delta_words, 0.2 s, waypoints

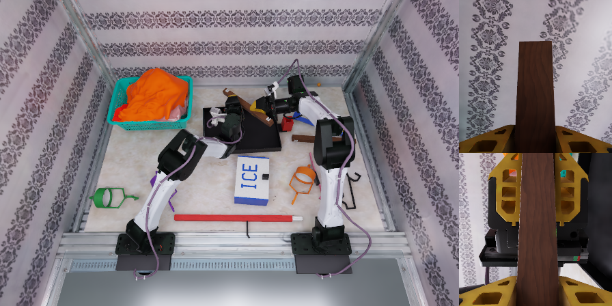R 81 778 635, -96 26 4, 27 96 6, 22. L 10 793 711, 4 -7 100, -26 -96 -6, 22. Camera 945, -1 87 50, 100 2 0

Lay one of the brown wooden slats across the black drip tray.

R up 1 open 21 L right 0 tipaway 0 close 22
